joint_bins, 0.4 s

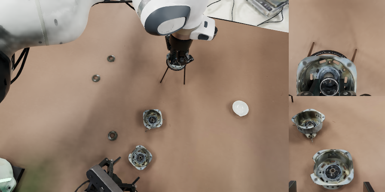R joints 88 47 4 -87 -44 99 141, 153 57 69, 65 -38 -65, -50 -87 0, 87. L joints -28 59 -31 -54 29 109 -11, 576 -18 149, 4 -3 -100, -69 -73 -1, 29. Camera 147 1 757, 38 9 -92, 25 -97 0

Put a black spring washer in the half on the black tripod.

128 128 128 128 128 128 128 254 128 129 128 129 128 128 128 0
